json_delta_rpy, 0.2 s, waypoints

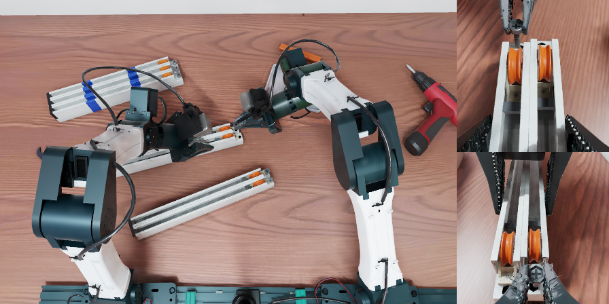R 401 18 55, -24 88 -41, 96 27 4, 11. L 367 99 44, 20 -74 -64, -96 -26 0, 42. Camera 21 10 900, 34 4 -94, 1 -100 -4

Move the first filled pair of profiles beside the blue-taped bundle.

{"right": {"position": {"x": -0.6, "y": 0.1, "z": -2.0}, "rotation": {"roll": -0.3, "pitch": 0.5, "yaw": 0.0}, "grip": 0.00}, "left": {"grip": 0.00}}
